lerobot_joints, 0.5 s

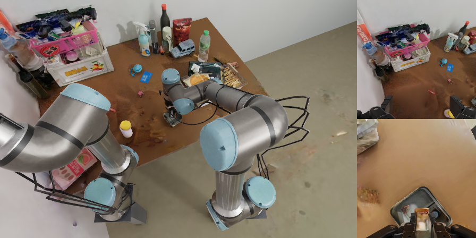R joints 114 -73 111 -128 -90 -63, 437 30 66, 0 0 -100, -100 5 0, 21. L joints -23 -91 -29 -137 63 -117, 372 531 722, 49 0 -87, 2 -100 2, 87. Camera -152 8 1055, 49 -1 -87, -2 -100 0
{"right_j1.pos": 113.6, "right_j2.pos": -72.7, "right_j3.pos": 110.8, "right_j4.pos": -128.1, "right_j5.pos": -90.0, "right_j6.pos": -63.1, "right_grip.pos": 25, "left_j1.pos": -23.3, "left_j2.pos": -91.1, "left_j3.pos": -29.1, "left_j4.pos": -137.5, "left_j5.pos": 63.3, "left_j6.pos": -117.5, "left_grip.pos": 100}

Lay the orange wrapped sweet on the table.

{"right_j1.pos": 113.7, "right_j2.pos": -73.5, "right_j3.pos": 110.5, "right_j4.pos": -127.2, "right_j5.pos": -90.0, "right_j6.pos": -63.1, "right_grip.pos": 0, "left_j1.pos": -23.3, "left_j2.pos": -91.1, "left_j3.pos": -29.1, "left_j4.pos": -137.5, "left_j5.pos": 63.3, "left_j6.pos": -117.5, "left_grip.pos": 100}
